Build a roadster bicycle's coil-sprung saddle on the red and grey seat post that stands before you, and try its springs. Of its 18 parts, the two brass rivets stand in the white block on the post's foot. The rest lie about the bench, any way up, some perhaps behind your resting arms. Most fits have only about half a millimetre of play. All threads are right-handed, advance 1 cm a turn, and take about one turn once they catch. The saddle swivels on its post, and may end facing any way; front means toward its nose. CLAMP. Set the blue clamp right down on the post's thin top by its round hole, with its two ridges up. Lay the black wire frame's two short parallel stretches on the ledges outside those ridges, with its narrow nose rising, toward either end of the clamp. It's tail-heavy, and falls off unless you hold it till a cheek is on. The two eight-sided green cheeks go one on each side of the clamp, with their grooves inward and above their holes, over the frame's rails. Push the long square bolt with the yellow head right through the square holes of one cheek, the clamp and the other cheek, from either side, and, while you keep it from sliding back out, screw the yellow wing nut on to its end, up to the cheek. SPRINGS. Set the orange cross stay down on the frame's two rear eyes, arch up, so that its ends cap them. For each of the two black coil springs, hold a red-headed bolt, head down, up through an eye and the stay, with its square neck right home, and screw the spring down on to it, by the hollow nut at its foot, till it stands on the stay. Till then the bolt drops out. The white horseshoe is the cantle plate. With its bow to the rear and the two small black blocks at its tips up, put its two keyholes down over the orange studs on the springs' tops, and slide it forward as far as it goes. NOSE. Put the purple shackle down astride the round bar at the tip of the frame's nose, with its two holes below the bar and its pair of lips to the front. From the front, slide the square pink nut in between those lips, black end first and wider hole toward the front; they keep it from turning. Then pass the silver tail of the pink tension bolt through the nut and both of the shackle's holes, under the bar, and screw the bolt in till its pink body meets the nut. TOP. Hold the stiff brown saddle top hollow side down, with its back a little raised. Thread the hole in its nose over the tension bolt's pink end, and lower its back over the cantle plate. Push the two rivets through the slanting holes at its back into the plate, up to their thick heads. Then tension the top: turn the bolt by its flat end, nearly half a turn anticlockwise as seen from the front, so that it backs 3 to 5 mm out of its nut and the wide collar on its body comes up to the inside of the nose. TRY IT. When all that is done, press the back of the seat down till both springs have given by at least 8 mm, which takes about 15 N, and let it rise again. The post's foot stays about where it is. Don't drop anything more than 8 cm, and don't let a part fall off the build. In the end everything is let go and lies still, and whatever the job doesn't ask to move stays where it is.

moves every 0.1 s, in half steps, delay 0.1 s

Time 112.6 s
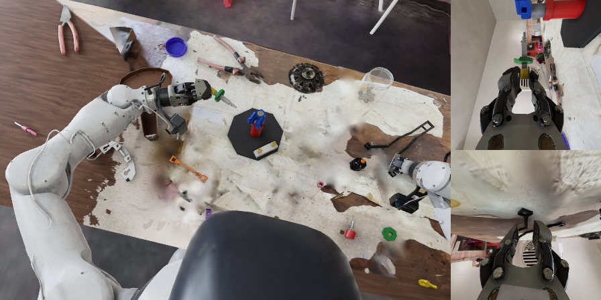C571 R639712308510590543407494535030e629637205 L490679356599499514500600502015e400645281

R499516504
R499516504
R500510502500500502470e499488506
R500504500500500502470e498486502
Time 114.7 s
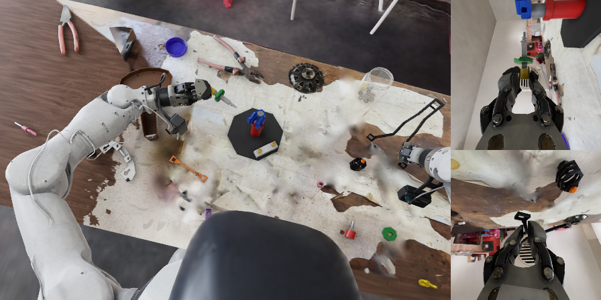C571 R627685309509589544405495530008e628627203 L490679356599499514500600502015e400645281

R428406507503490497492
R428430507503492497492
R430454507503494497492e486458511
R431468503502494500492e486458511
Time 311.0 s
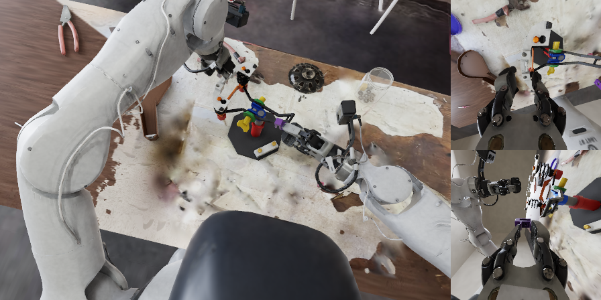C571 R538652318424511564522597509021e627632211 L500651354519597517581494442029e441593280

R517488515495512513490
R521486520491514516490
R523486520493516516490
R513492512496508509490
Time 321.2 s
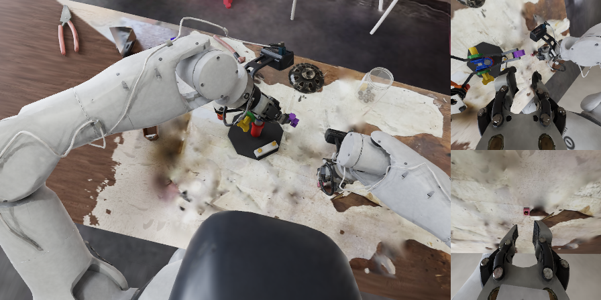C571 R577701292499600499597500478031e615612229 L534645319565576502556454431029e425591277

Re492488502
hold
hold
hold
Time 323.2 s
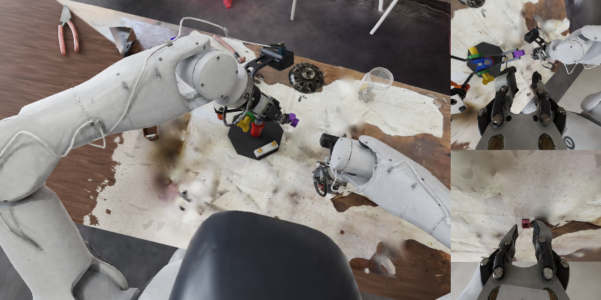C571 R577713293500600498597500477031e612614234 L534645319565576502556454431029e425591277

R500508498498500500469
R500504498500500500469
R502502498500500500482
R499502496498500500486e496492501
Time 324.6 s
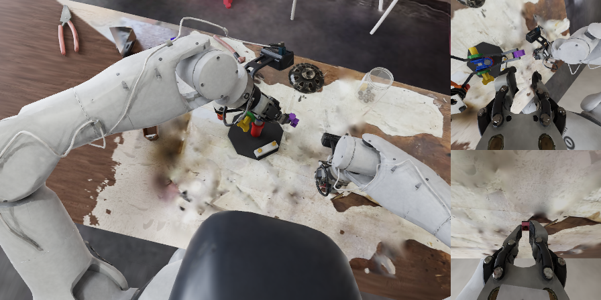C571 R577707293499600498597500478014e612611231 L534645319565576502556454431029e425591277

R485444517527486511490
R484456520531482512490
R481466518531480512490
R479468519531480512490
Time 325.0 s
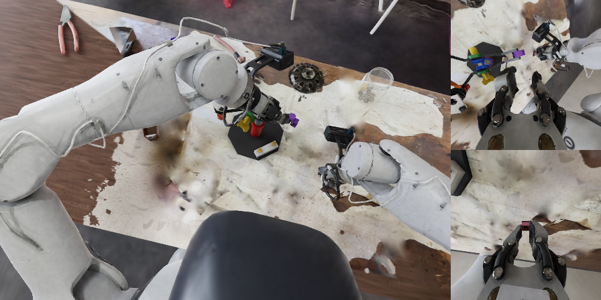C571 R574697297492598516599510490015e617610222 L534645319565576502556454431029e425591277

R481468516532482514490
R481468516532482514490
R481468516531482512490
R481470516531480512490
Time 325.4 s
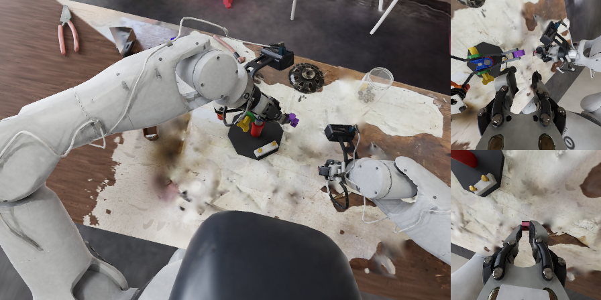C571 R570690301478589539598519509015e623615211 L534645319565576502556454431029e425591277

R481470516532480514490
R483472516530482514490
R483472516529482512490
R483472516529482512490
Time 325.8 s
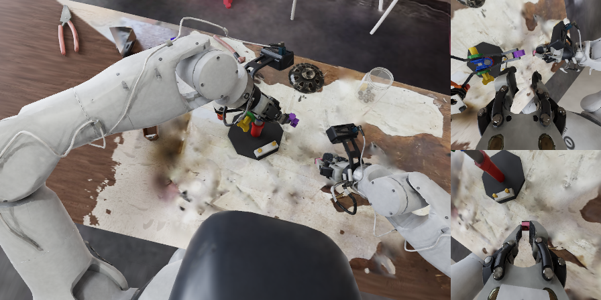C571 R567685305466578553594523526015e626621204 L534645319565576502556454431029e425591277

R483472516530482514490
R483474514530482514490
R483474514529482512490
R483474516529482512490
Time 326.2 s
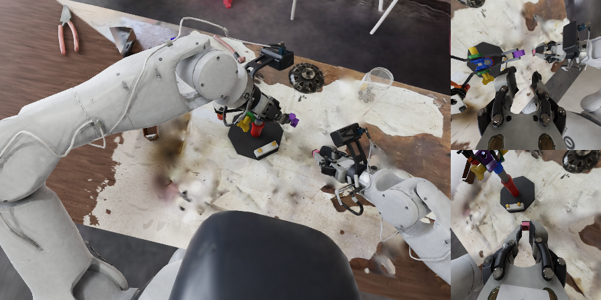C571 R563678308452561563587523545015e628627198 L534645319565576502556454431029e425591277

R485474517529482512490
R487476517529482512490
R487476517529482512490
R487476517527482513490
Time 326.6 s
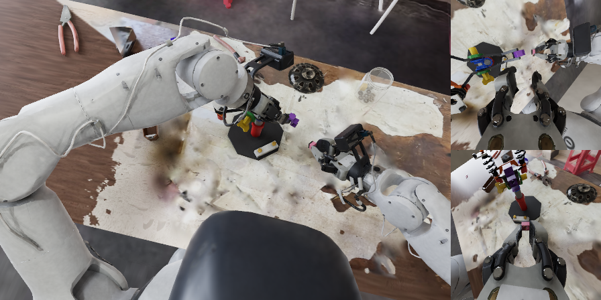C571 R560672312438541567577517561015e629630198 L534645319565576502556454431029e425591277

R485476517527482513490
R485476517529482512490e498508529
R485476517529482512490e497510535
R483476518527482513490
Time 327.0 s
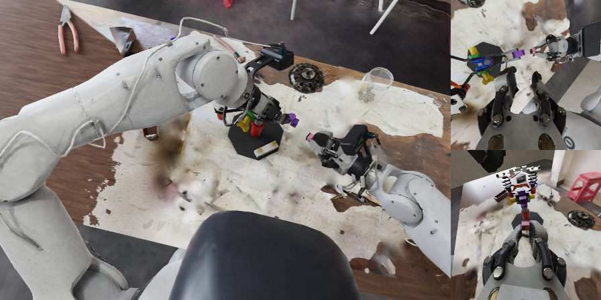C571 R557665315426520564567507574015e628631202 L534645319565576502556454431029e425591277

R483486516518486508490
R486496513509494504490
R488496511505496503490
R488494511505496503490
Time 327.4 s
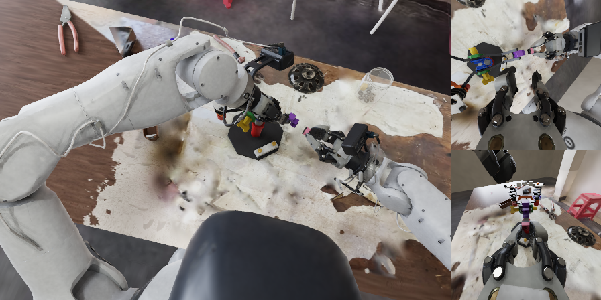C571 R554663317420508560560501580015e627631209 L534645319565576502556454431029e425591277

R488494511505496503490
R488496509505496503490
R488496509
R493498504
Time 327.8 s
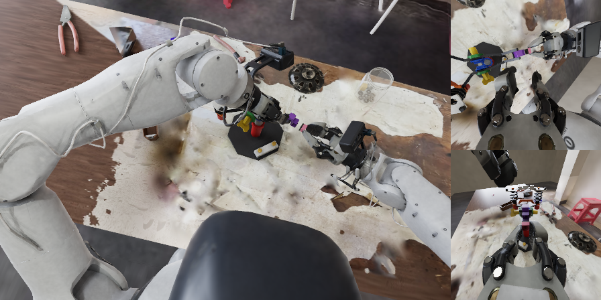C571 R552662319419505558558499581015e627631212 L534645319565576502556454431029e425591277

R498496502
hold
hold
hold
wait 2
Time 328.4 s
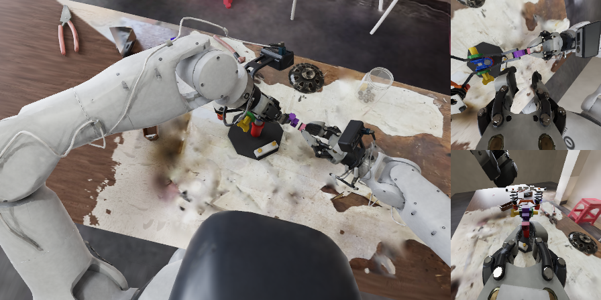C571 R551662320419504558558499581015e626631213 L534645319565576502556454431029e425591277

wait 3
R497500503499502496490
R493498504499504494490
R492498500
R496498499
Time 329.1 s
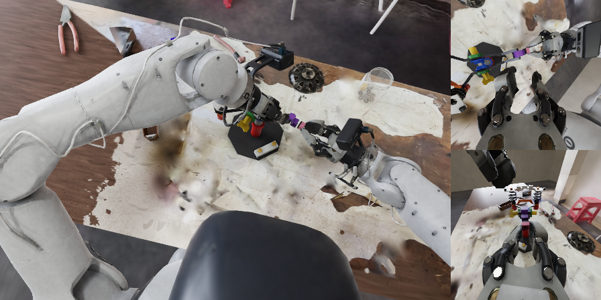C571 R551661320420506560560498580015e626630213 L534645319565576502556454431029e425591277

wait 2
R496502501
R493502504
R491502504
R493502506
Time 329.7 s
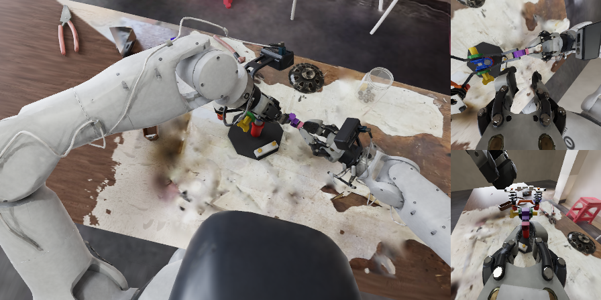C571 R549661321420507559560498580015e626629214 L534645319565576502556454431029e425591277

R493502506
R493500506
R491502506
R491502506
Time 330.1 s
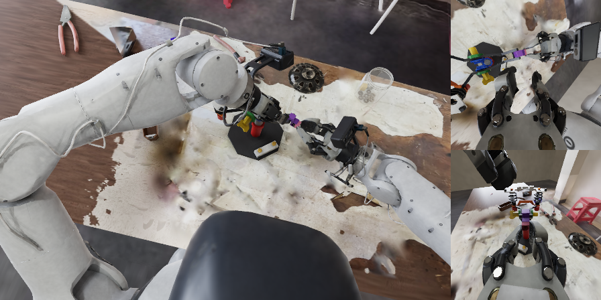C571 R548661322420507559559498580015e626629215 L534645319565576502556454431029e425591277

R495502505
R498500502
R500502500
hold
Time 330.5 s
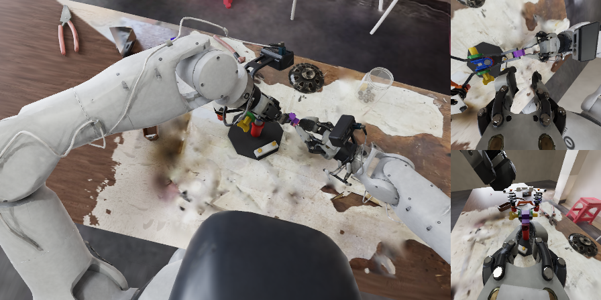C571 R547661323420507560560498580015e625629216 L534645319565576502556454431029e425591277

hold
R500502500498500500514
R500502500498500500508
R500502498500500498505
R500500500
hold
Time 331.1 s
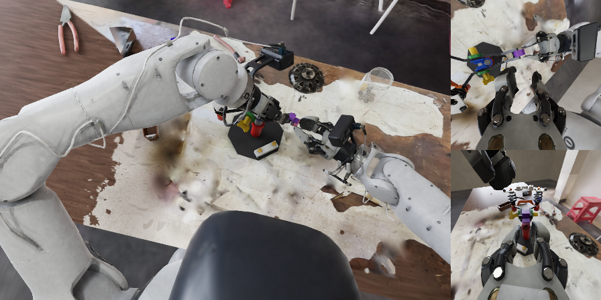C571 R547662323420507559560498580022e625629216 L534645319565576502556454431029e425591277

hold
R512492491
R521488483
R523490483
R512494489
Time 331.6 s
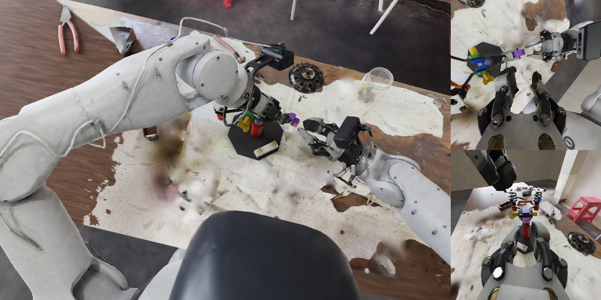C571 R550660321420507560560498580022e626629213 L534645319565576502556454431029e425591277

R510496492
R510496490
R512496491
R510496492
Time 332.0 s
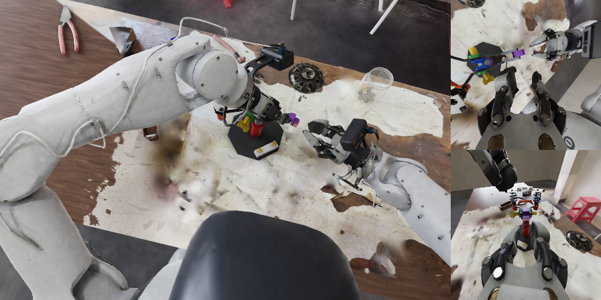C571 R552659319420507560560498580022e627630210 L534645319565576502556454431029e425591277

R512496491
R512496489
R507498492
R501500496
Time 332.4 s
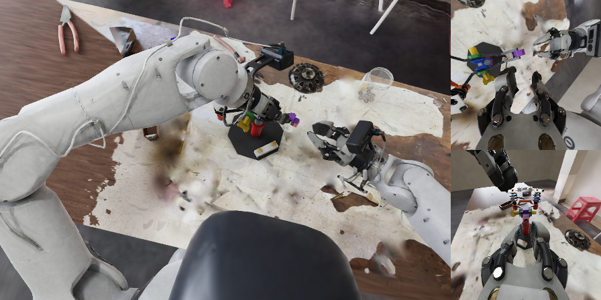C571 R555658317420507560560498580022e628630207 L534645319565576502556454431029e425591277

hold
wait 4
L472508502498492502505
L442516506497484505505
L428520509497482507500
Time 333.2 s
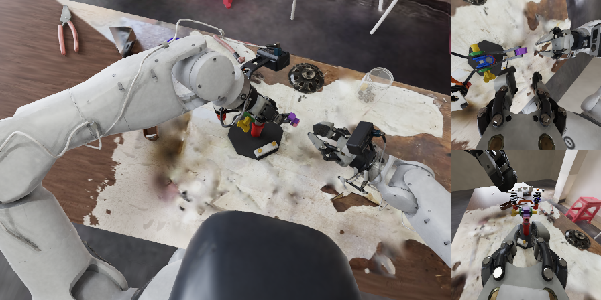C571 R555658317420507560560498580022e628630207 L530646319564577504559454434032e422591277

L456512503499490504500
L456512503498490502500
L440516505497484505500
L428520509497480505500
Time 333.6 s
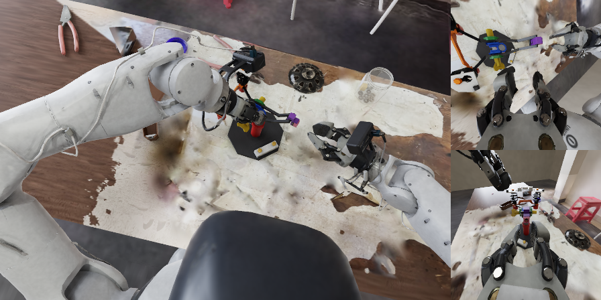C571 R555658317420507560560498580022e628630207 L519649321561579508567455441034e414591273

L458512503498490502500
L456512503499490504500
L440516505497484507500
L428520507497482505500
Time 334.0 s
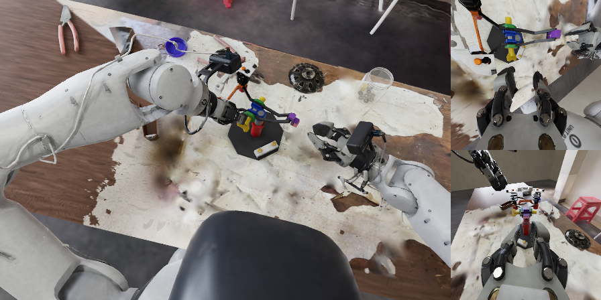C571 R555658317420507560560498580022e628630207 L508652322557581513574456449034e406592270

L458512503498490502500
L458512503498488502500
L442516506497484505500
L428520509497482505500
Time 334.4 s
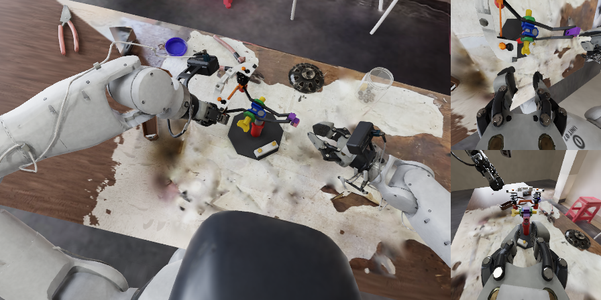C571 R555658317420507560560498580022e628630207 L497655323553583517580457458034e399594266

L456512503499490504500
L457512501498490502500
L442516504497484505500
L428520507495480505500
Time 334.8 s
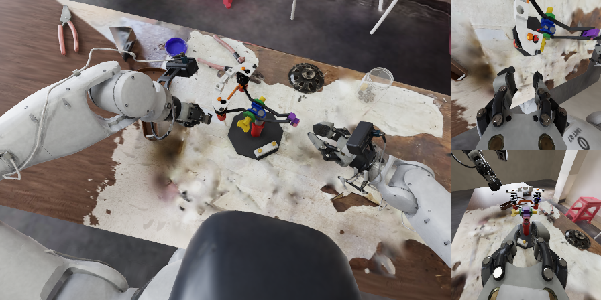C571 R555658317420507560560498580022e628630207 L485659325549585521585459467034e393596262

L458510503498490502500
L458510503498490502500
L442516504497484505500
L430520507497480505500
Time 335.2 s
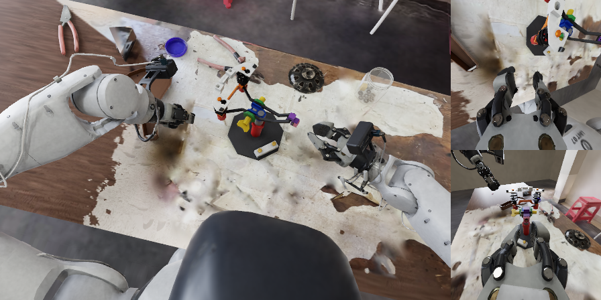C571 R555658317420507560560498580022e628630207 L474662326544586524589461476034e388600258

L458512503498490502500
L458512503497490503500
L442516506497484505500
L430520507497482505500
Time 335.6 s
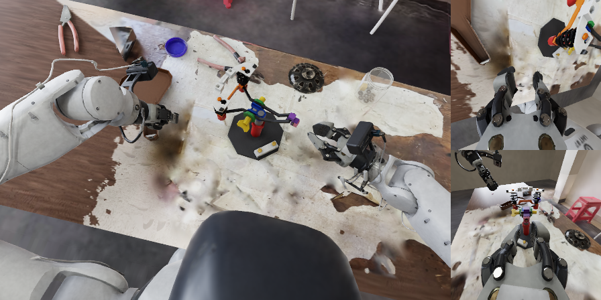C571 R555658317420507560560498580022e628630207 L463665328539588527592464486034e383603255

L458510503498490502500
L458510503498488502500
L442514506497484505500
L432520506497482505500
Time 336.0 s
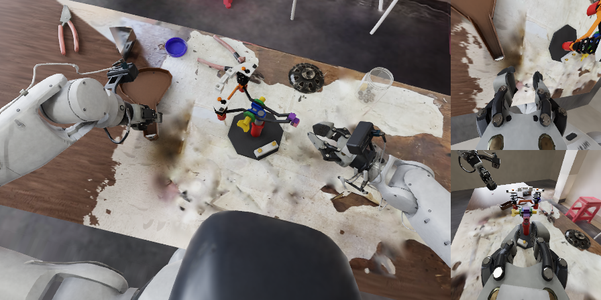C571 R555658317420507560560498580022e628630207 L452668329533590529594467496034e379608251

L458510505498488502500
L458510503498488500500
L440514507497484505500
L430520509497482505500
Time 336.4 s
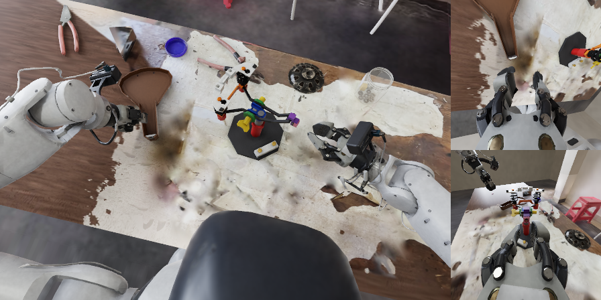C571 R555658317420507560560498580022e628630207 L439672330526592530595470508034e375613247

L459510507498488502500
L458510505498488500500
L440514507497484505500
L432520508497480503500e488524484
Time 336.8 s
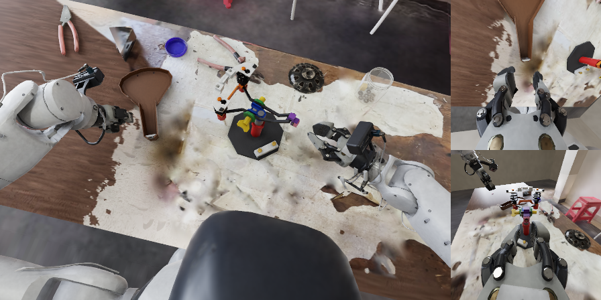C571 R555658317420507560560498580022e628630207 L429674331521593531595473517034e373618245

L458510505498488502500
L456510505498488502500
L440514507497484505500
L432518508497482503500
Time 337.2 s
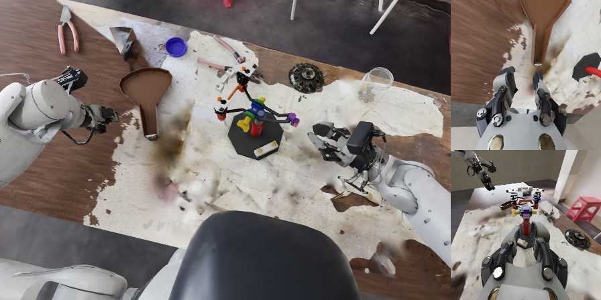C571 R555658317420507560560498580022e628630207 L418678333515594531593476527034e371622243

L459510507498488500500
L460510506498488500500
L440514507499484504500
L432518508499480504500e501470487
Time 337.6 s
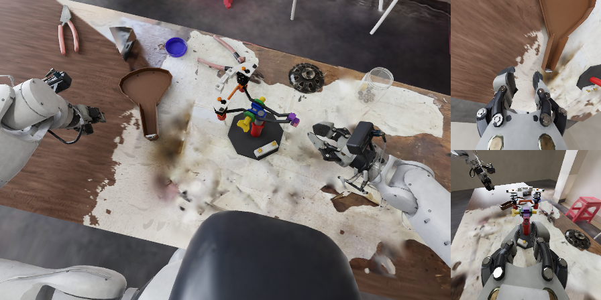C571 R555658317420507560560498580022e628630207 L406682334509595530590479538034e370626241

L452506506501488504500e502466489
L450508505499488504500
L440516507497484505500
L426518508495482507500
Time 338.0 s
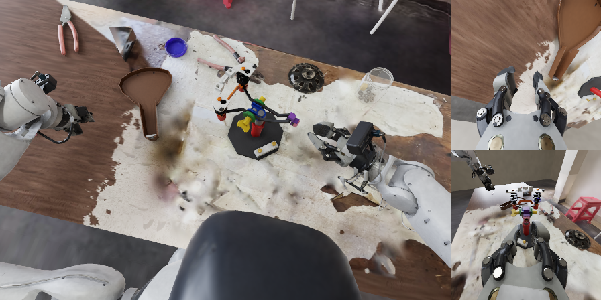C571 R555658317420507560560498580022e628630207 L396684335504595531587481546034e370623240

L454514504497488503500
L456514503498488502500e502492502
L440518505497484505500e503494503
L426522506495480507500
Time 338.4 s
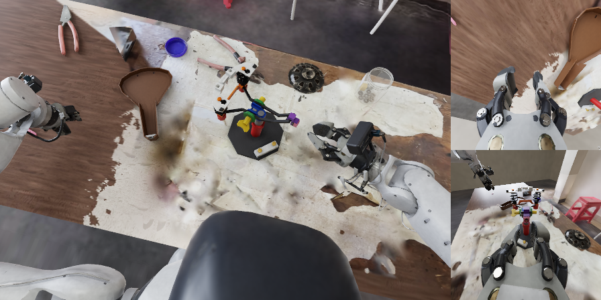C571 R555658317420507560560498580022e628630207 L385686337499596529582484555034e370623241

L456514503497488503500
L458516503497488503500
L440516507497484505500
L428524505497480505500
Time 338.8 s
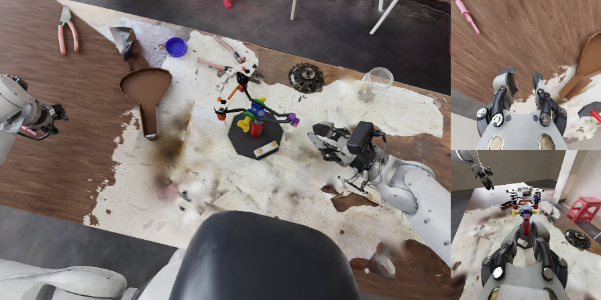C571 R555658317420507560560498580022e628630207 L374689338493596527577488563034e371624242

L453516502497488505500
L453514502497490505500
L440516505497486505500
L423522504495480507500
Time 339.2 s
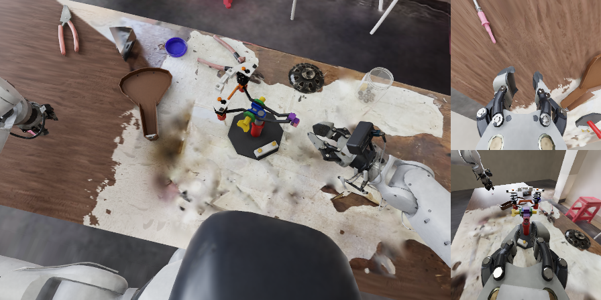C571 R555658317420507560560498580022e628630207 L363693339488596524570491571034e372622245

L451514502497488505500
L451514502497488505500
L440516505497484505500
L429518505495484507500
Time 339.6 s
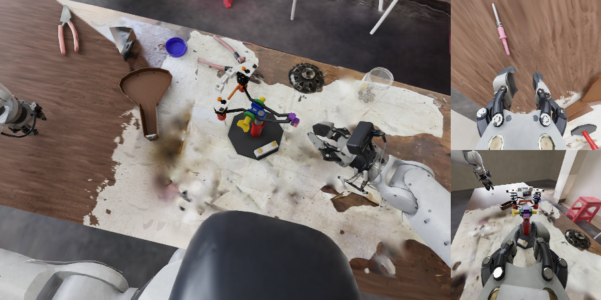C571 R555658317420507560560498580022e628630207 L350696341482596521561494579034e375619251

L451516502495490505500
L459512501497490505500
L462510502497490505500
L464510504497492505500
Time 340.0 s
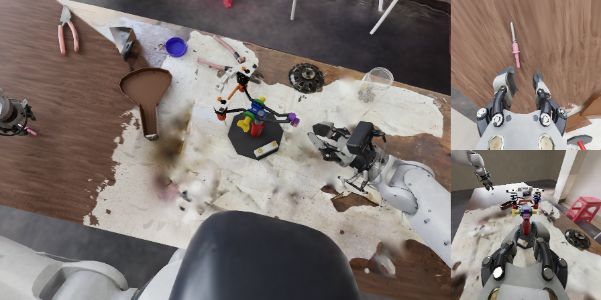C571 R555658317420507560560498580022e628630207 L342699341479596518555497583034e378619256

L472508504499494504500
L476508501498494502500
L482506502
L484504501498496502500
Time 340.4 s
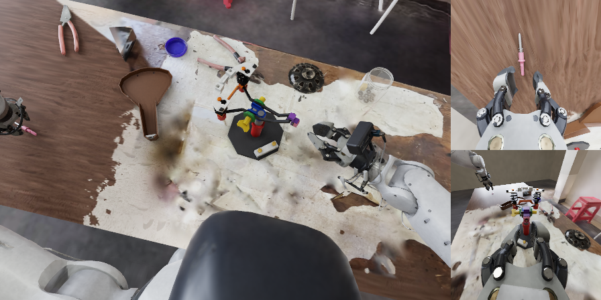C571 R555658317420507560560498580022e628630207 L336700342477596516551499586034e380620261

L488504501
L488502503498498502500
L488502503500498502500
L490502502500496502500
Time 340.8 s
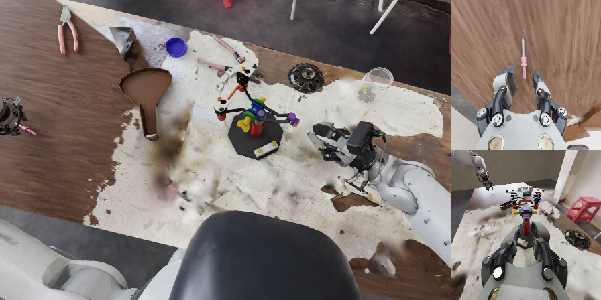C571 R555658317420507560560498580022e628630207 L334701342475596515550500587034e381620263

L494502501
hold
hold
hold
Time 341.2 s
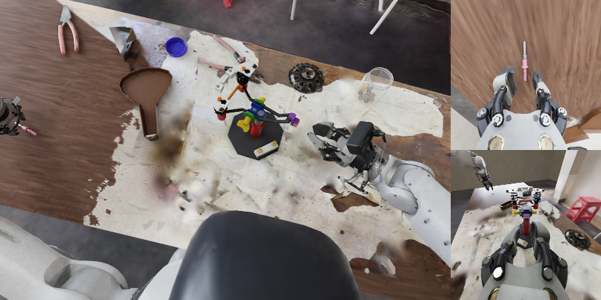C571 R555658317420507560560498580022e628630207 L333701342474596514548500588034e382621264

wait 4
L498522500
L498538500
L495538497
L496530499
L494526501
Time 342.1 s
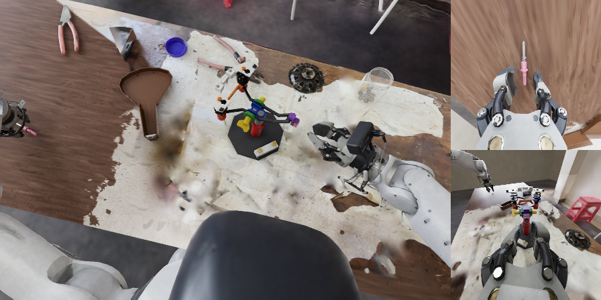C571 R555658317420507560560498580022e628630207 L332707343475596514548499588034e383624265

L494522499
L496516499500498500500
L498508500
L496508501
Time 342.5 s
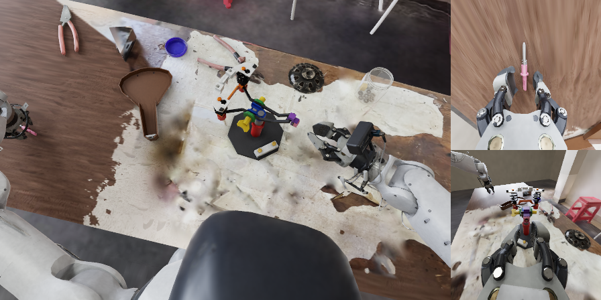C571 R555658317420507560560498580022e628630207 L332711343475596514547499588034e384626267

L497510503
L496512501
L496512501
L496510501
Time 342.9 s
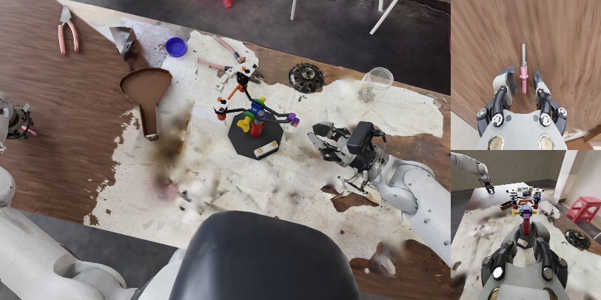C571 R555658317420507560560498580022e628630207 L331713343475596514547499588034e384628268

L496504501498500500466
L498502500498500500466
L498500500500500500479
L500500500500500500485
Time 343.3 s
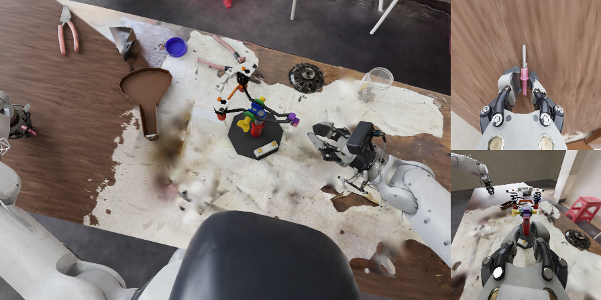C571 R555658317420507560560498580022e628630207 L331714343475596513547500588016e385629269

L500500500500500500485
L500500500500500500485
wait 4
R492500493510490492500 L500472500
R487500486521480481500 L500442500
R485498487522478479500 L518432498505502495490
R485498489521478481500 L540438494506502490490
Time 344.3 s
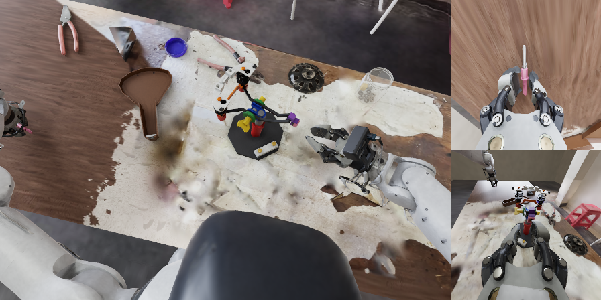C571 R552658315415509552551485585022e627630209 L331707342475596513548501588016e384625267

R490498494514486489500 L536462496506502490490
R493500495510490490500 L548476496508502490490
R490500492514488487500 L560486485507502486490
R490496492515486486500 L577486486510504481490
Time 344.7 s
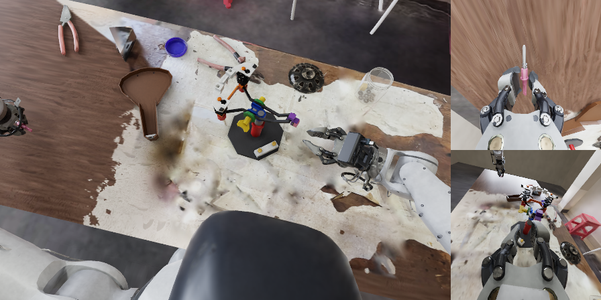C571 R550658312411513544539471588022e627629211 L339700340481597516548495588016e378620258

R493496495509492492500 L552488495508504488490
R493498497509492492500 L556488494507504486490
R490498492514486487500 L563486487507504486490
R490496492515484486500 L579486487510504481490
